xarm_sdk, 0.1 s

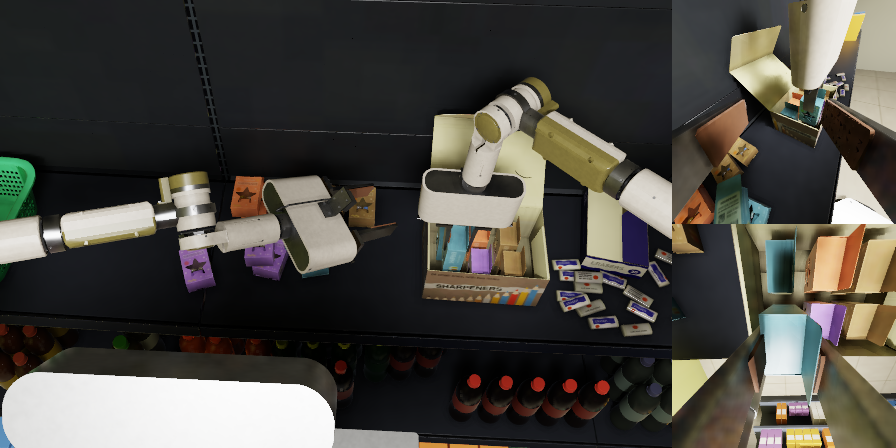R 554 -256 138, 3 0 -100, -4 -100 0, 29. L 540 -113 240, 48 -79 -38, -87 -48 -10, 70. Camera -61 -82 1083, 56 3 -83, 5 -100 0
right.set_servo_cartesian([554.3, -255.9, 138.5, -179.7, -1.6, -2.5])
right.set_gripper_position(289)
left.set_servo_cartesian([540.4, -112.7, 239.9, -165.3, -66.7, -74.6])
left.set_gripper_position(711)

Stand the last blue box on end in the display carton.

right.set_servo_cartesian([553.7, -255.4, 124.5, -179.7, -1.4, -2.2])
right.set_gripper_position(265)
left.set_servo_cartesian([540.3, -112.6, 240.1, -165.3, -66.7, -74.6])
left.set_gripper_position(707)
